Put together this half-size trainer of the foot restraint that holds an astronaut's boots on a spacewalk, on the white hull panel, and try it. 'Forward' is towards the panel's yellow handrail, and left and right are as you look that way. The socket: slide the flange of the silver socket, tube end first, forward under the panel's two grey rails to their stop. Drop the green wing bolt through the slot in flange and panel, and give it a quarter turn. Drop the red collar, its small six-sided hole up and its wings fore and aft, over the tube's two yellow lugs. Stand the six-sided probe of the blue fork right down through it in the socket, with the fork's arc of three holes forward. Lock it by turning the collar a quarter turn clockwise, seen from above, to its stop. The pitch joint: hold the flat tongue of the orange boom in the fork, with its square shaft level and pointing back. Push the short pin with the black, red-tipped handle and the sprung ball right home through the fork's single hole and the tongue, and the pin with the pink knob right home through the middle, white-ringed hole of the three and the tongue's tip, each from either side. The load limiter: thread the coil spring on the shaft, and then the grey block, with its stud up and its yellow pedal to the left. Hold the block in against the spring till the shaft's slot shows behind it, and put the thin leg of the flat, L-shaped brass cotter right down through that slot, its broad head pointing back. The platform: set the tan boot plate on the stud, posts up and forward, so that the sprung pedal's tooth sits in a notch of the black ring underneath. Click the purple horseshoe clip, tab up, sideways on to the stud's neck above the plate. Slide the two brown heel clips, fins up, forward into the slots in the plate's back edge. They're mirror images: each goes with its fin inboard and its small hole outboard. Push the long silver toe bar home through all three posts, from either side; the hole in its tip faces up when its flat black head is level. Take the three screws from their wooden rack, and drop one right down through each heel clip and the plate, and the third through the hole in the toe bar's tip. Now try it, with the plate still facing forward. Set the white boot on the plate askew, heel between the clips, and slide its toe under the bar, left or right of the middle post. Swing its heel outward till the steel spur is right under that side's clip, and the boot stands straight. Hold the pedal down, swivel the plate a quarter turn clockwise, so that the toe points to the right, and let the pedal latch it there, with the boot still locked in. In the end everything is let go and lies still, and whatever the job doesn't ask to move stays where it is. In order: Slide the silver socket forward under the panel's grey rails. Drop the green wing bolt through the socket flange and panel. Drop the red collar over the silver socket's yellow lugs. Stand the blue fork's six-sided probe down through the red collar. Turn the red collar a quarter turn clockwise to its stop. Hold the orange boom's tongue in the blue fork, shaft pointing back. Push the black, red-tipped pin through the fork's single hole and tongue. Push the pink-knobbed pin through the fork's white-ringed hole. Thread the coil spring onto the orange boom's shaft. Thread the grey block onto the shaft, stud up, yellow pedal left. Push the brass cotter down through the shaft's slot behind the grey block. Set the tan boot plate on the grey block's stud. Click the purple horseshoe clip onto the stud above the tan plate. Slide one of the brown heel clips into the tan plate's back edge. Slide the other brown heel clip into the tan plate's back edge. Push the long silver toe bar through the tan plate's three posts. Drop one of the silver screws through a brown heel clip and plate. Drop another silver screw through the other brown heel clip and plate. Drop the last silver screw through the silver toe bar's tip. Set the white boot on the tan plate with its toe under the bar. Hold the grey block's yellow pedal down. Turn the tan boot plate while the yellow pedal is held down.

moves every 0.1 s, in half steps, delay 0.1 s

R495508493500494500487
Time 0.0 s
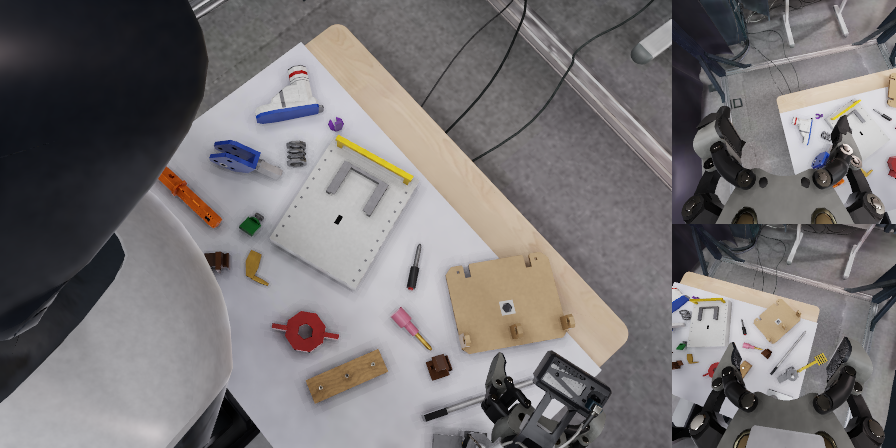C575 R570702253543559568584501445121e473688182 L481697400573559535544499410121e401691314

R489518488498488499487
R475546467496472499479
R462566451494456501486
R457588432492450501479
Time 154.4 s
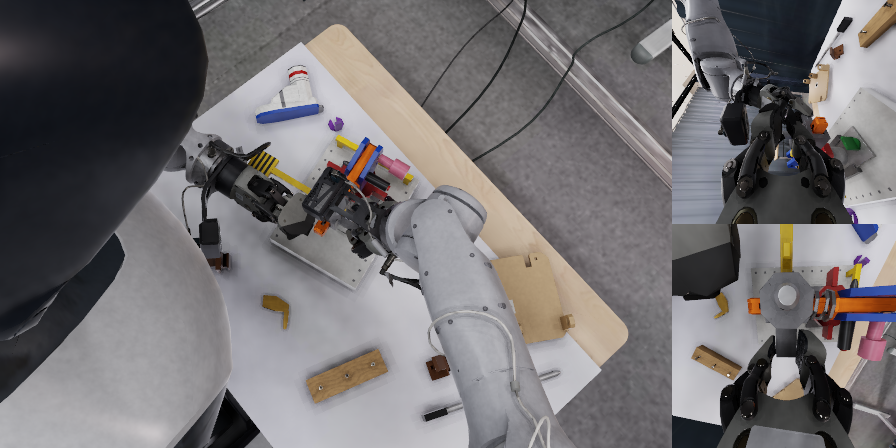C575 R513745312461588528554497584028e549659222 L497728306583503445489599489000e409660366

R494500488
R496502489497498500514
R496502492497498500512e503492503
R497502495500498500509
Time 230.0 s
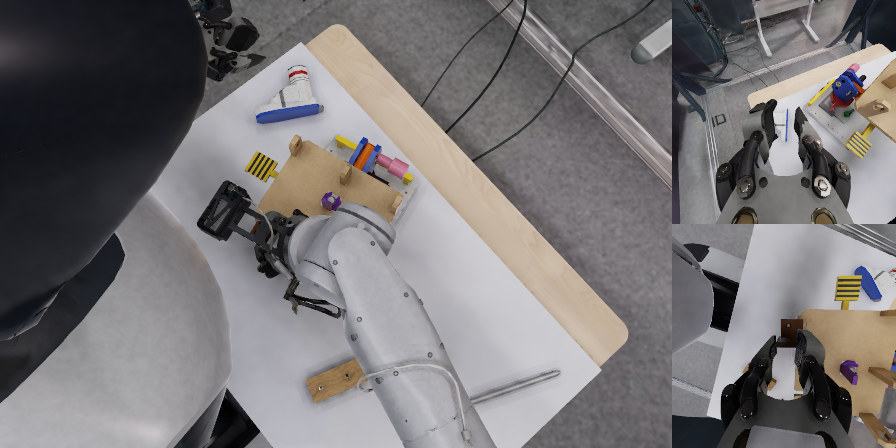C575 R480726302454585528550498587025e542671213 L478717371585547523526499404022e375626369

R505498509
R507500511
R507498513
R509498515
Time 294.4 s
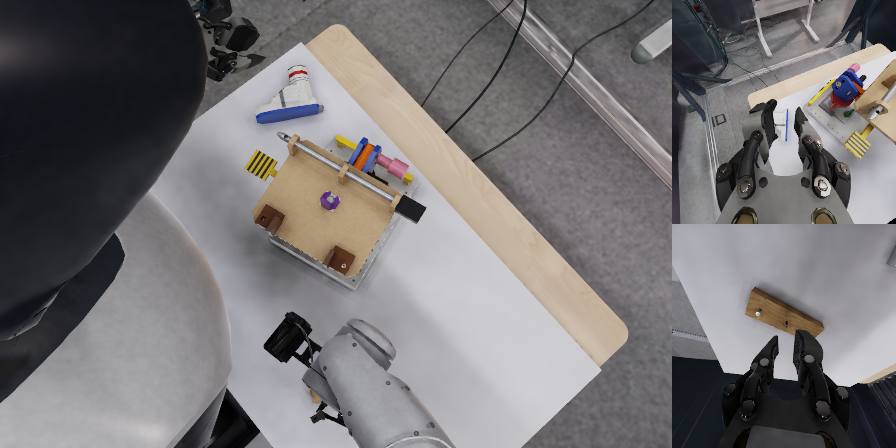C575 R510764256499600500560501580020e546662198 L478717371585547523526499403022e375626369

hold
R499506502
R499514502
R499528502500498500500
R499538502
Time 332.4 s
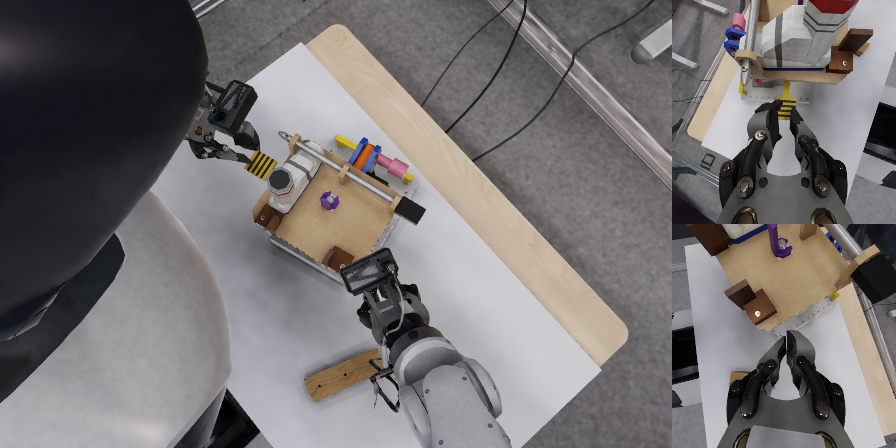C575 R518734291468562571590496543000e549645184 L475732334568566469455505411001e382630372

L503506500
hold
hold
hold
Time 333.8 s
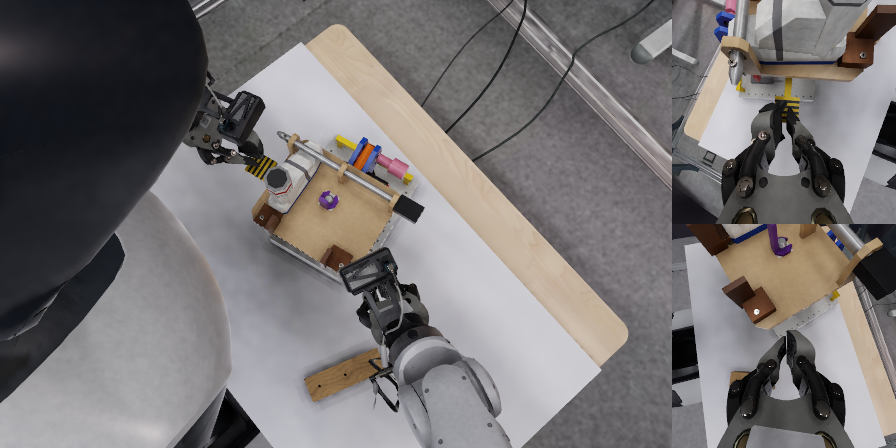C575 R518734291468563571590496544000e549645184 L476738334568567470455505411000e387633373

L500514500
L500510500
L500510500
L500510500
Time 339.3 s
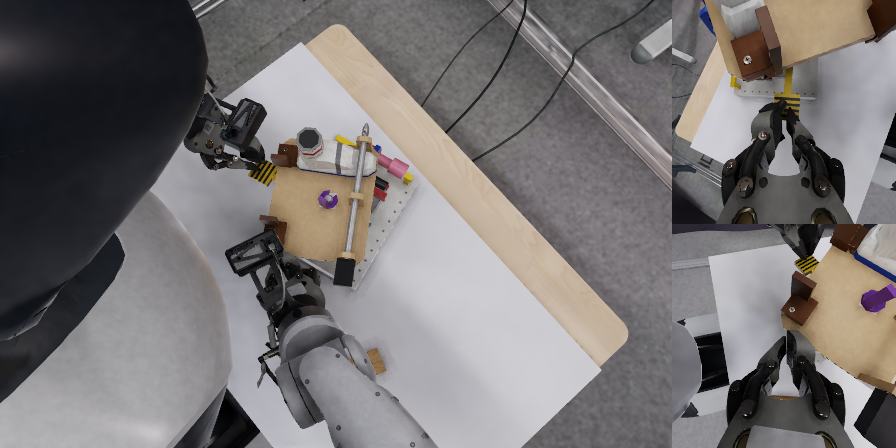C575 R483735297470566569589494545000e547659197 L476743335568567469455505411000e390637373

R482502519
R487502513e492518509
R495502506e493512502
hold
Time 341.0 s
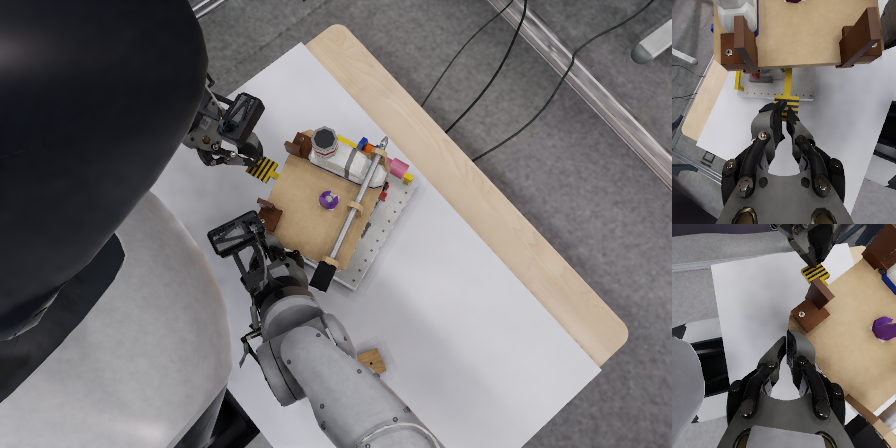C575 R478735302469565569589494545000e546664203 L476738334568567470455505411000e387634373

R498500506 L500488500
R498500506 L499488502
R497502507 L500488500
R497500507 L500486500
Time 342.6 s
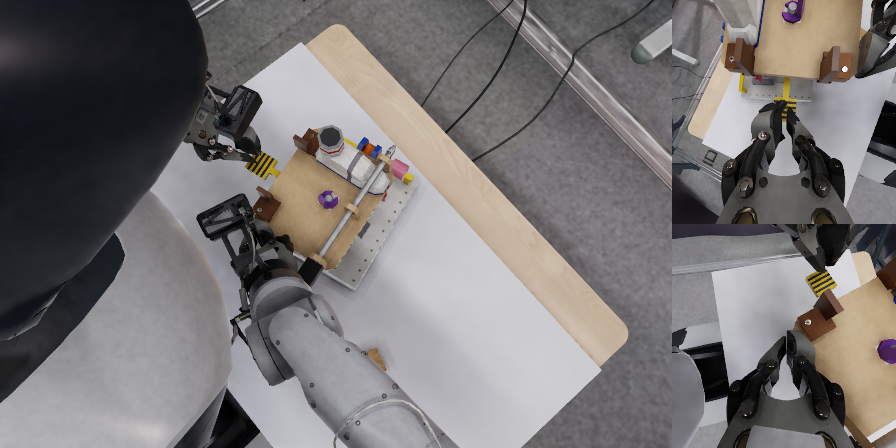C575 R474735308469565569589494546000e544667209 L475733334568567469455505411000e383631372

R500500510
R500502510
R500502510
R501502508
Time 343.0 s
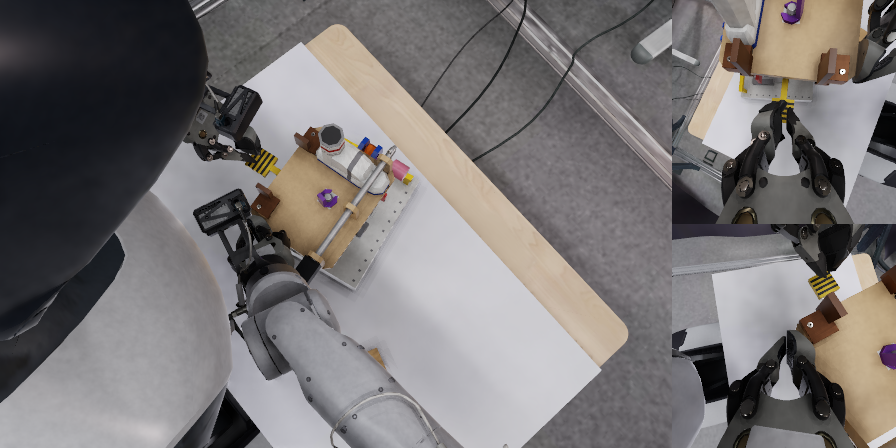C575 R473735309469565569589494546000e544668211 L475733334568567469455505411000e383631372

R502500507
R505500504
R506500502
R506500502
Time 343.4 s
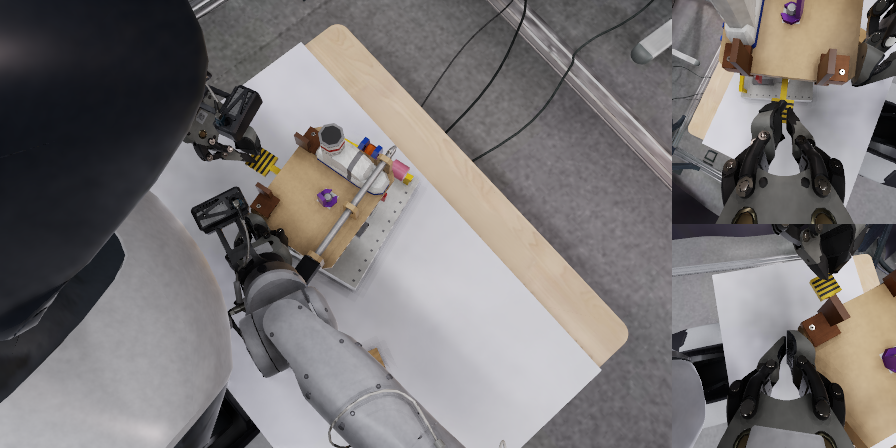C575 R472735310469566569589494546000e543669212 L475733334568567469455505411000e383631372

R506500502
R506500502
R506500502
R505500504
R500500500
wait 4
R498500499 L496496502
R498498496 L492492504
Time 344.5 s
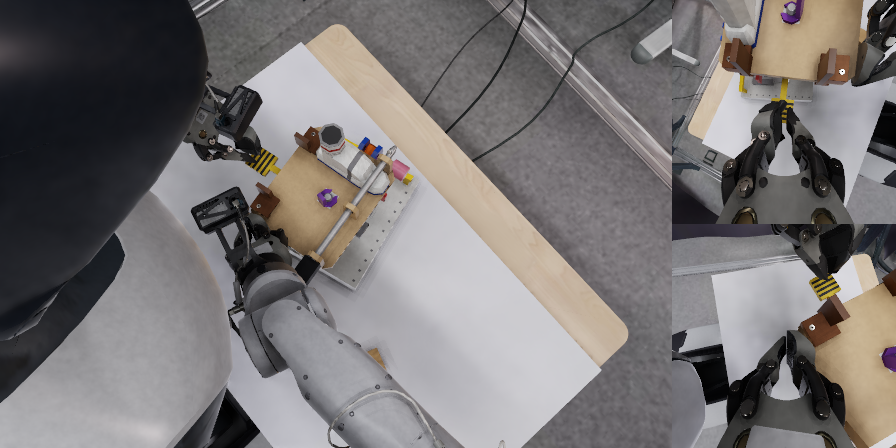C575 R472735310469565569589494545000e543669211 L475733334568567469455505411000e383630372

R493494489 L485482516
R487490484 L480472528
R487474481 L485458560500498500524
R489458481 L493448585500498500524
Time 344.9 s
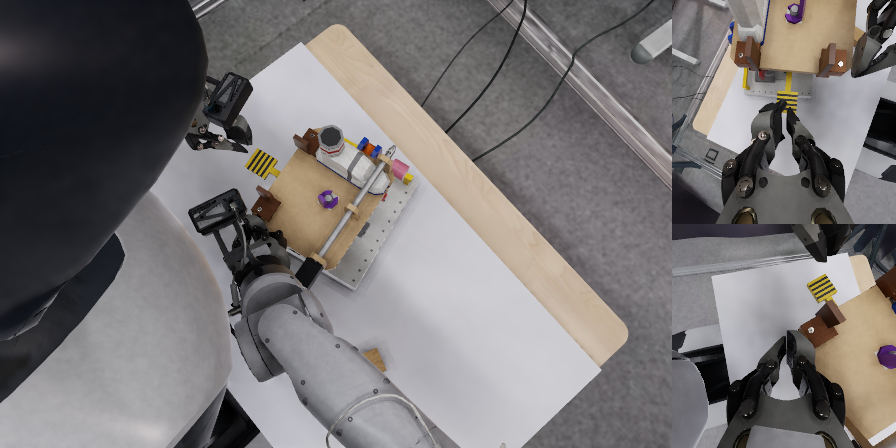C575 R472733309471565570589493544000e544668210 L472728338567567468454504411003e377627370

R516434480500498503510 L504446603504496498540
R540420479500498503510 L507450603504498498528
R580418475499500502519 L506466575503498500528
R599424470500500503514e516428400 L508478548501496498516
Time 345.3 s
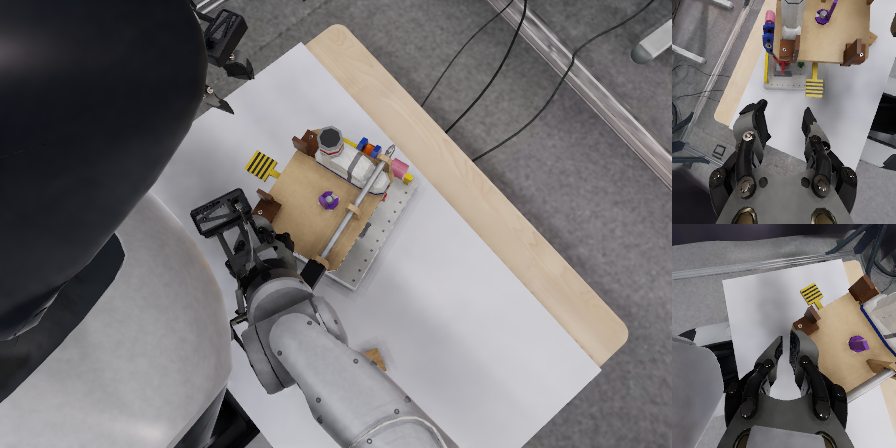C575 R478718303467566568589496546014e548659201 L472718357568567469454505411051e371623367

R620436469502502501521e503428389 L502490517500498500508
R626446465502504501514 L501496508
R634460465500504500521
R633470463500504500514
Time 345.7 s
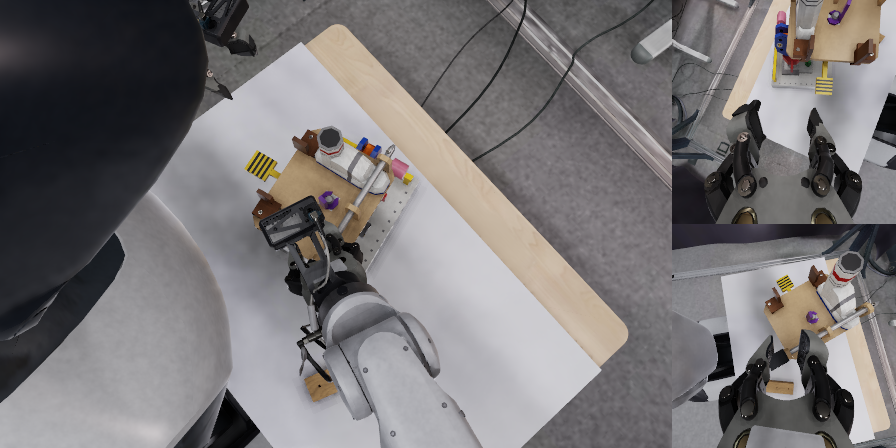C575 R498708297466565568588498547036e548646184 L472717360568567470455505411059e370622367

R638488463500504500521
R635502463500504503514
R625522467500506503508
R606534470
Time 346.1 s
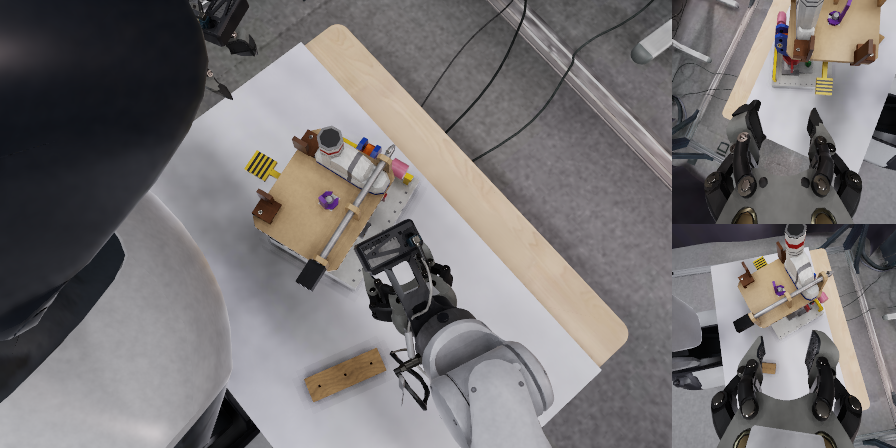C575 R524707290465564568589499546059e545638173 L472716360568567470455505411059e370622367

R566534479
R534528486
R505516494
R494506498e497512500
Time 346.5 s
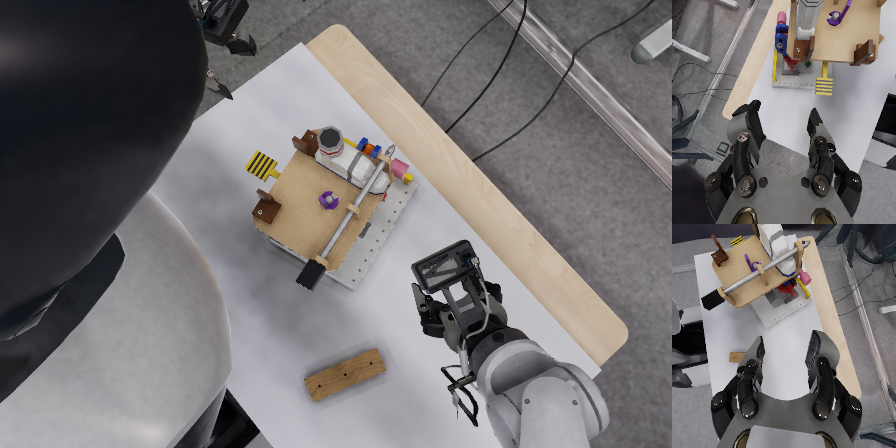C575 R538712286467564569590498544059e544637172 L472716360568567470455505411059e370622367

R490502500e497510500
R491502498
R491502498
R491502498
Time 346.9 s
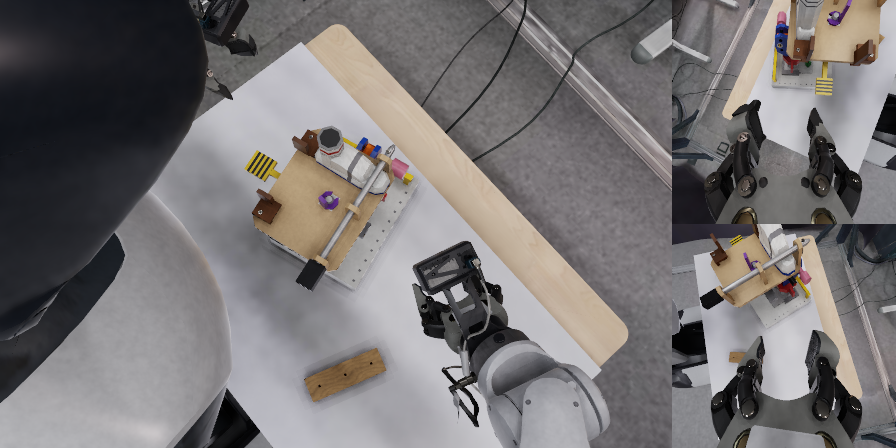C575 R538712287467564569590499544059e544638172 L472716360568567470455505411059e370622367

R493502499
R493502499
R493502499
R494502498
R494502498
R493500499
R494500501
R496500499
R496502499
R496502499
R496502499
R496500499
R496500499
R496500499
R496500499
R496500499
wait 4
R500508510500498503494
R501514518503496503494
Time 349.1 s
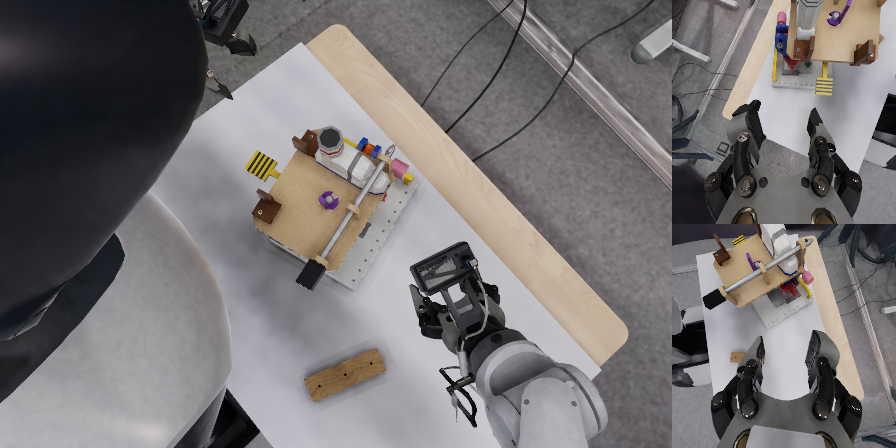C575 R537713287466564569589500545059e544639173 L472716360568567470455505411059e370622367

R504536549509494505488
R505556571511490509488
R502572589514488511488
R502576599517488511488
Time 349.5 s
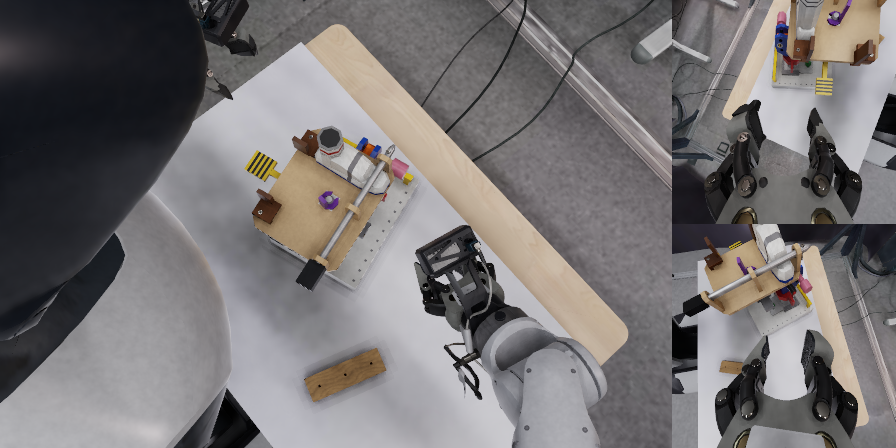C575 R538720297459557571587500550044e548647184 L472716360568567470455505411059e370622367

R499582602516486513488
R501582604516486513488
R499576602515488510488
R495572599514490509488
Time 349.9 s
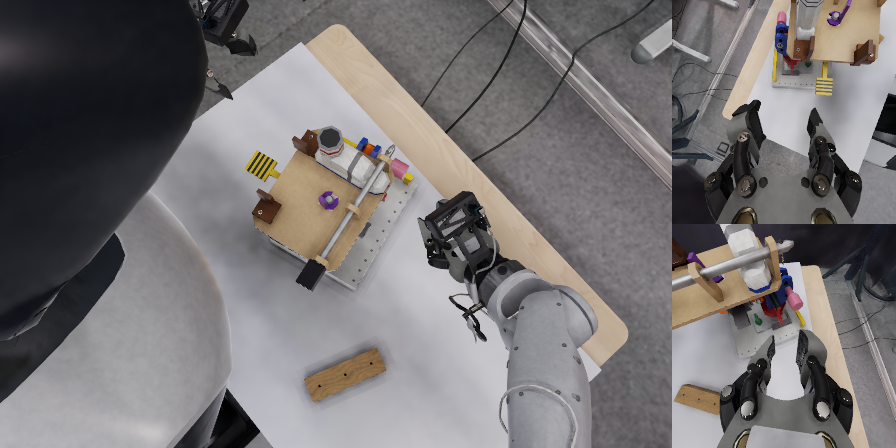C575 R539735316447544573581500558027e547661209 L472716360568567470455505411059e370622367

R483552579508492506488
R474536561505496504489
R477516538504498501491
R482510519500498500493
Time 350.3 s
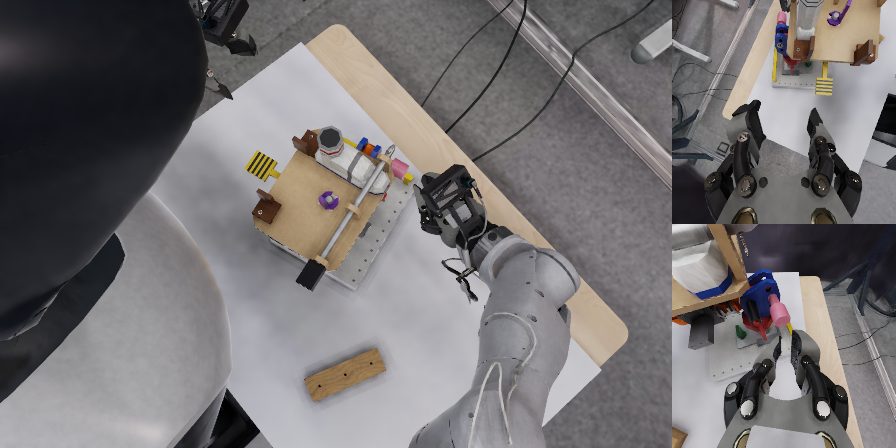C575 R536744330442537573578500562011e539669233 L472716360568567470455505411059e370622367

R492504507500500500495
hold
hold
hold
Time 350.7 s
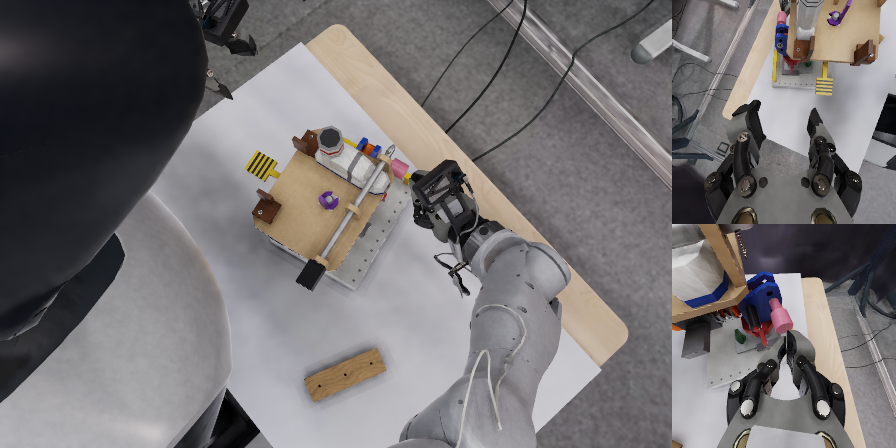C575 R534745332442537573578500563000e537670236 L472716360568567470455505411059e370622367

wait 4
R497500503
R493500505
R491498505
R491498505
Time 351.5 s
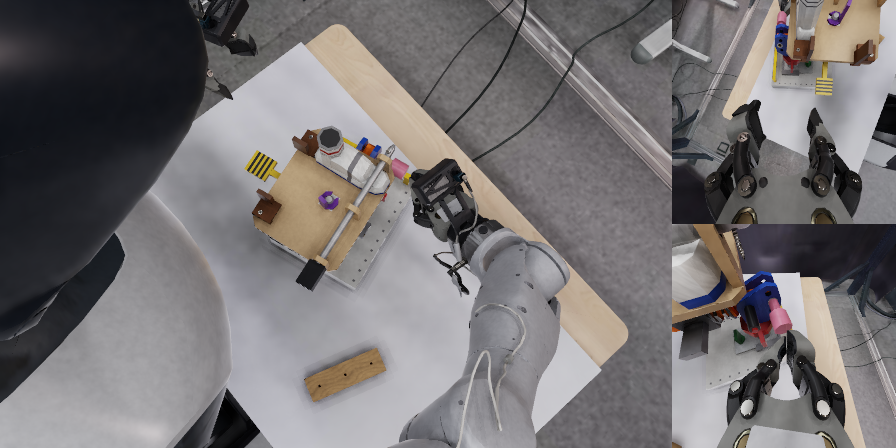C575 R534745332442537573578500562000e537670235 L472716360568567470455505411059e370622367

R495500503
R492500504
R491500505
R491498505
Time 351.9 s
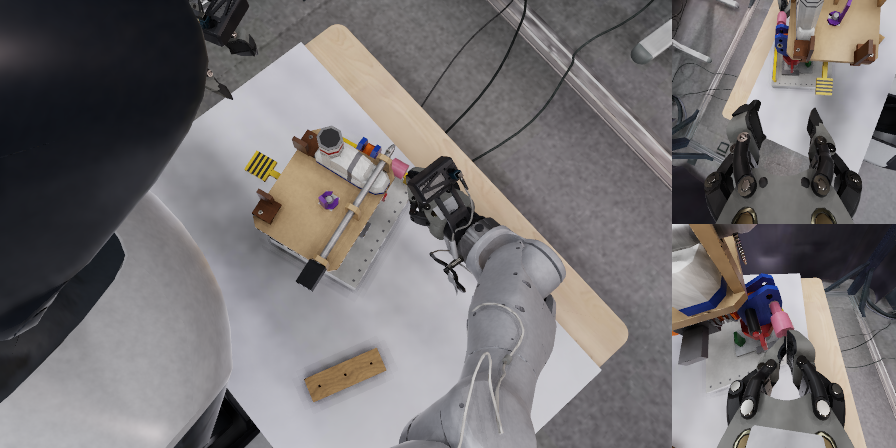C575 R533745333443537573578500562000e537670235 L472716360568567470455505411059e370622367

R488498506e505492504
R485498506e506490505
R483500505
R482498506
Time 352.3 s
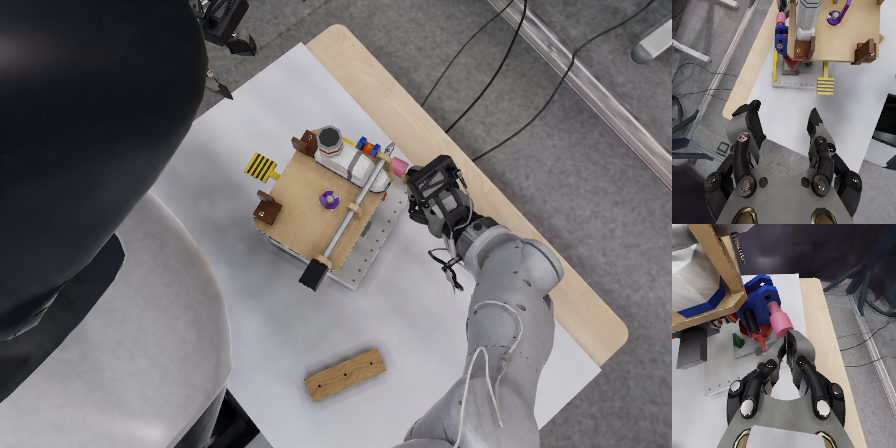C575 R533745334444537574579500561000e538669235 L472716360568567470455505411059e370622367

R479498506
R479498506
R500500500500500500500
hold
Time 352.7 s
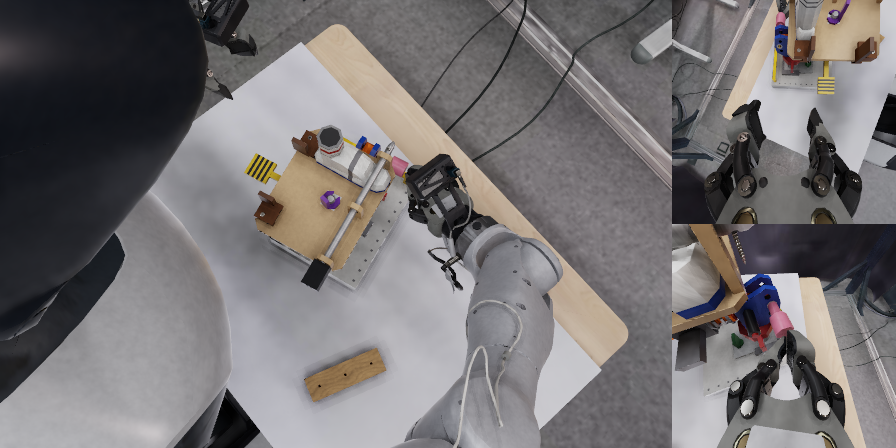C575 R533745334444538574579499561000e538669235 L472716360568567470455505411059e370622367

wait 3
R495500503
R491500505
R488498506
R485498506
R483498505
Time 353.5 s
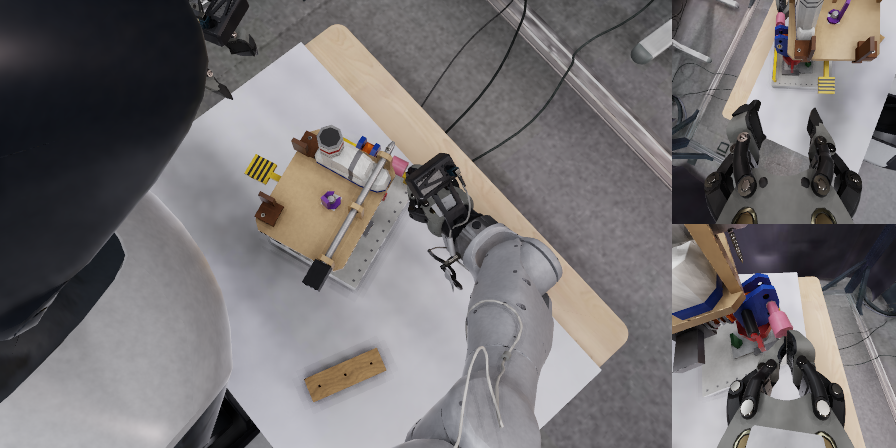C575 R533746334445538574580499560000e538669235 L472716360568567470455505411059e370622367

R482498506
R481498505
R479498506
R477498507
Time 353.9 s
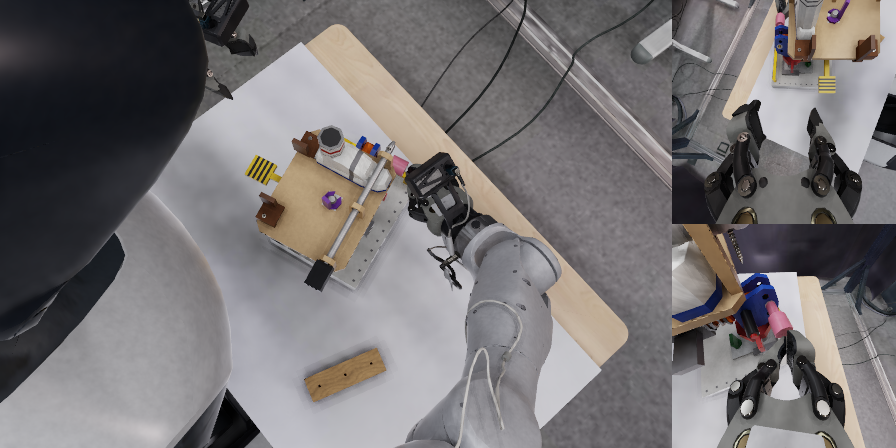C575 R533746335445539574580499560000e538669235 L472716360568567470455505411059e370622367

R477496507
R500500500500500500500
R500500500
hold
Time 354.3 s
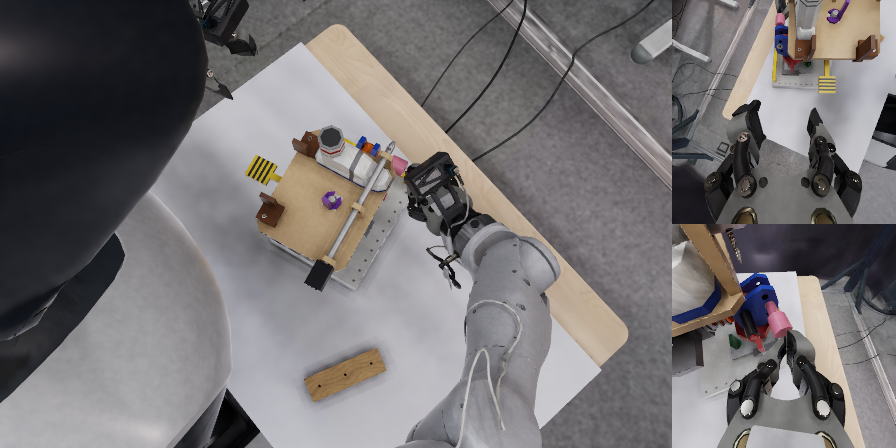C575 R533746335446539574580498559000e539669234 L472716360568567470455505411059e370622367

R496498502
R496498502
R500498497
R502498494
R510494469502498501507
R518492445502498501507
R529492413502498501520
R528488392505496504517
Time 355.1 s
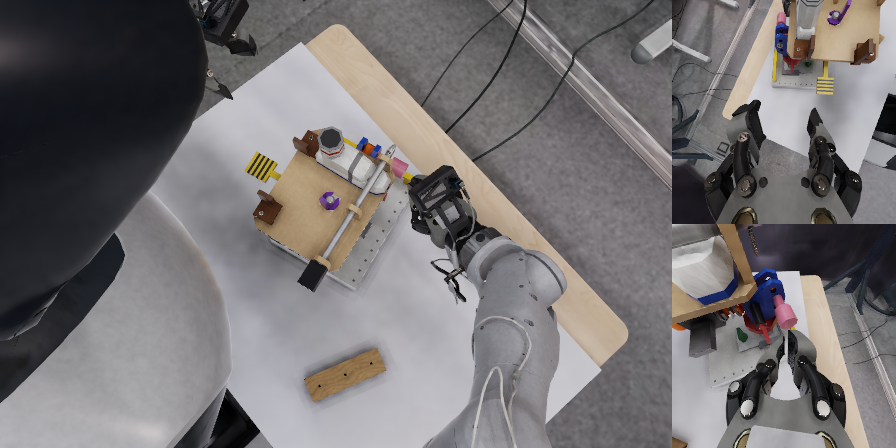C575 R534745328444537574579499561007e541668228 L472716360568567470455505411059e370622367

R530488377503496505526
R526490372503496505518
R524490381503496505526
R523492392502496504518
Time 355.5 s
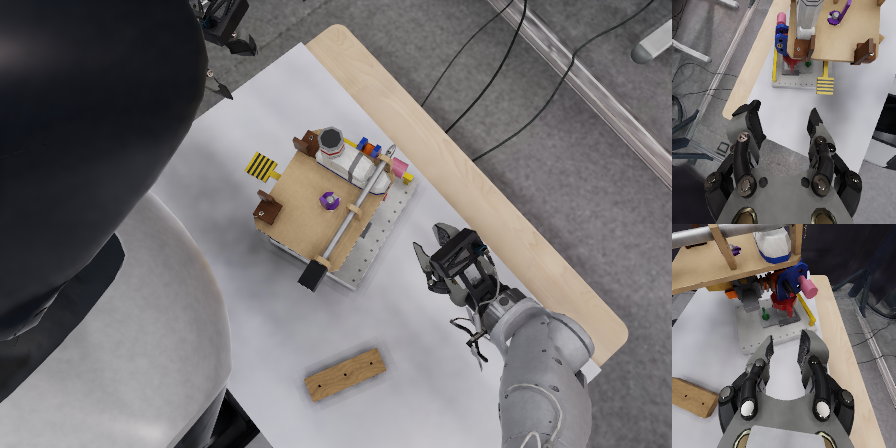C575 R539741305440532573577499564038e547664213 L472716360568567470455505411059e370622367

R515494427502498501518
R512498456500500500510
R504498480502500501506
R502500491
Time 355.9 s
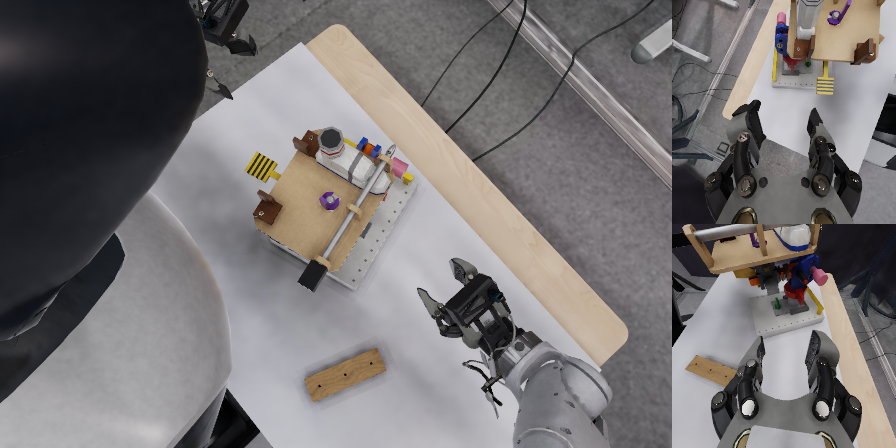C575 R541740292438530572576499565059e548661205 L472716360568567470455505411059e370622367

hold
hold
hold
hold
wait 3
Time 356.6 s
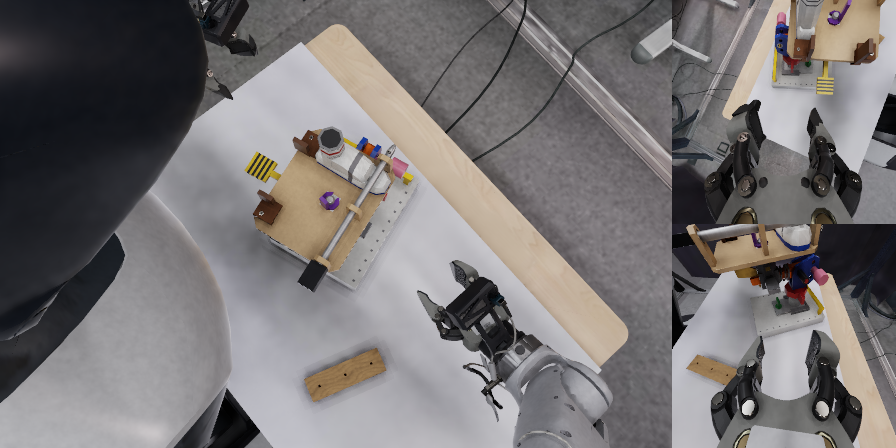C575 R541740291438530573576500565060e548661205 L472716360568567470455505411059e370622367

hold
hold
hold
hold
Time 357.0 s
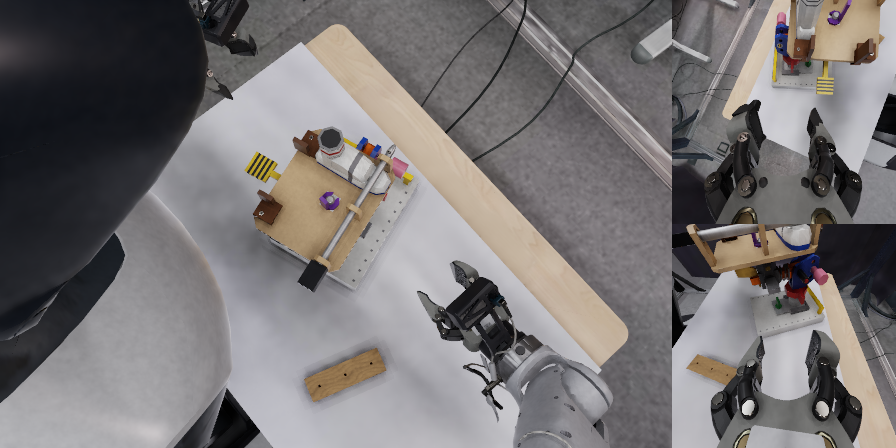C575 R541740291438530573576500565060e548661205 L472716360568567470455505411059e370622367

hold
hold
hold
hold
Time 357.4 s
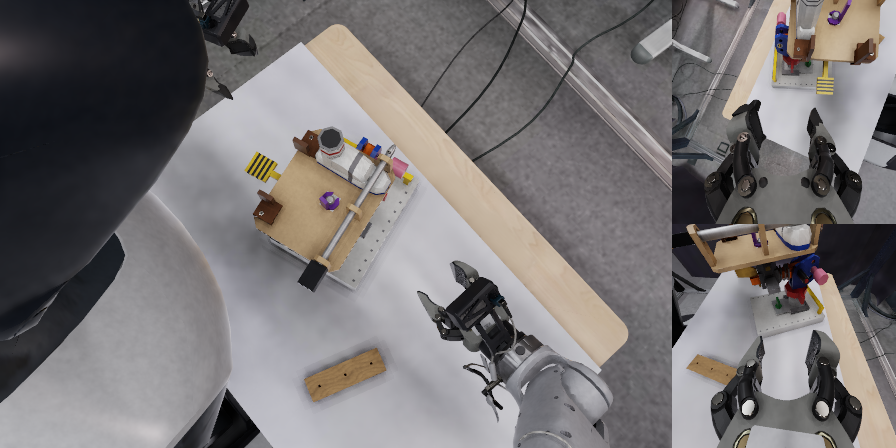C575 R541740291438530573576500565060e548661205 L472716360568567470455505411059e370622367

hold
hold
hold
hold
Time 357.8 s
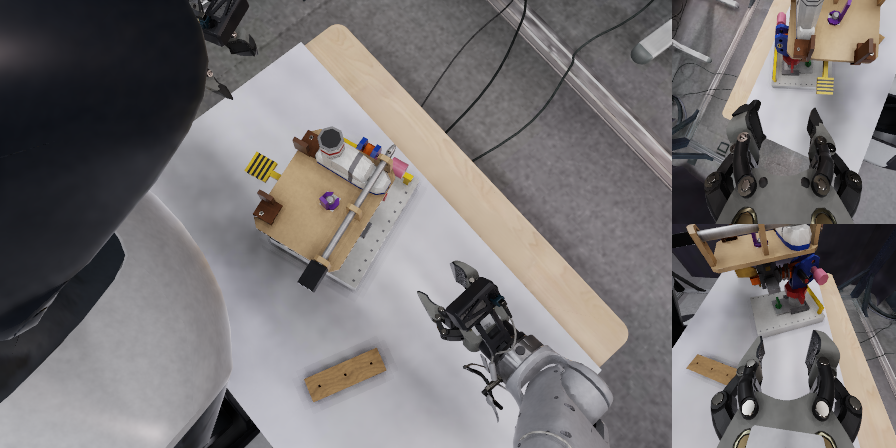C575 R541740291438530573576500565060e548661205 L472716360568567470455505411059e370622367

done
